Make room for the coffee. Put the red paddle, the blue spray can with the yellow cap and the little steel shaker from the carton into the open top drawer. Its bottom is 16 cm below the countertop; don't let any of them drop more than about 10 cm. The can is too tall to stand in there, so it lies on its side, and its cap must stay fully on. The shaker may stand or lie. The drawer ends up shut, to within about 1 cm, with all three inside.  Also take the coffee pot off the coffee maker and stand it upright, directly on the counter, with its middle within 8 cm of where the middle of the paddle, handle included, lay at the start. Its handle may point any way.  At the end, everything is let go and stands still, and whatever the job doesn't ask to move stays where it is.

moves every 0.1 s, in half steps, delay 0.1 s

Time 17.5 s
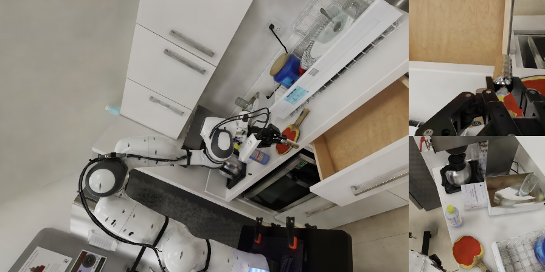C509 R469615443527596508415520549028e384475394

R521554444494496498490
R522562438494496498490
R520552452
R519558450
R517562449496496500490
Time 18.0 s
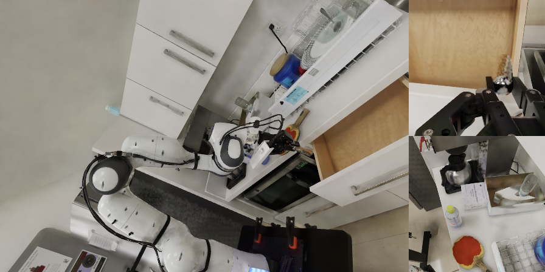C509 R470624433527596506415521548028e390477394

R516570440496496500490
R519558451496496500490
R519564451496496500490
R518570453496496500490
R518578447496494500490
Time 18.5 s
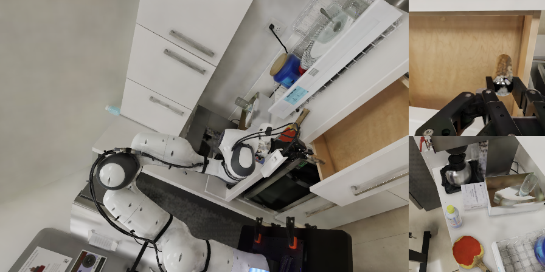C509 R470633423526597505415520548028e397482396

R520566458496494499490
R520576465496494499490
R523580473496494499490
R523582479496494499490
R527570487494494498490
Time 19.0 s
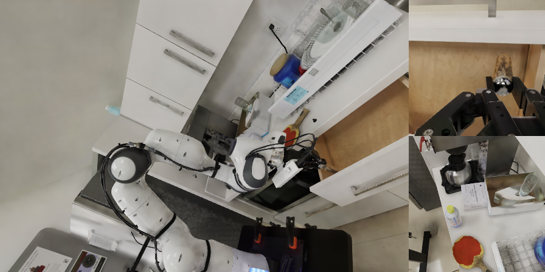C509 R469645415525597505415520548028e405488398

R527564495494494498490
R527558502494494498490
R526552506496494499490
R526548506
R526544506
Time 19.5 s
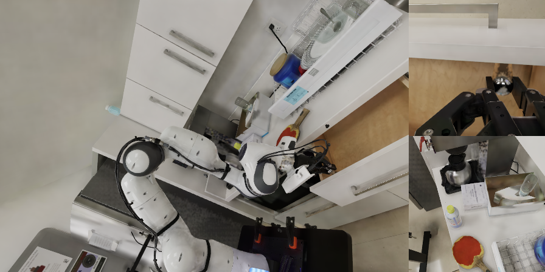C509 R469653413524597504414520547028e412495402

R524536505
R524532505
R524532505
R522532504
R522530504
